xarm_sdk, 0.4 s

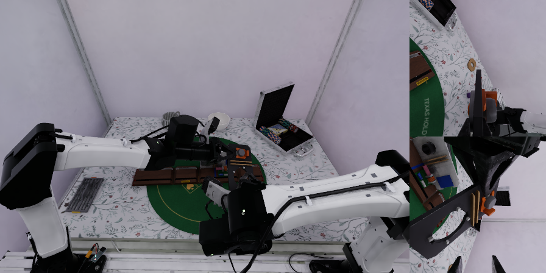R 154 -106 230, 95 -10 -30, 27 -20 94, 29. L 264 -75 218, 24 -92 -32, -44 -39 81, 10. Camera -167 -1 655, 76 2 -65, 2 -100 0
right.set_servo_cartesian([154.4, -106.2, 230.0, 107.5, -9.1, 81.1])
right.set_gripper_position(257)
left.set_servo_cartesian([264.4, -75.1, 218.1, 111.5, -30.1, 3.5])
left.set_gripper_position(94)

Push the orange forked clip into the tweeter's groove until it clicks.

right.set_servo_cartesian([136.4, -141.7, 184.5, 112.9, -24.5, 72.3])
right.set_gripper_position(251)
left.set_servo_cartesian([285.7, -95.6, 185.8, 117.7, -17.7, 11.5])
left.set_gripper_position(0)
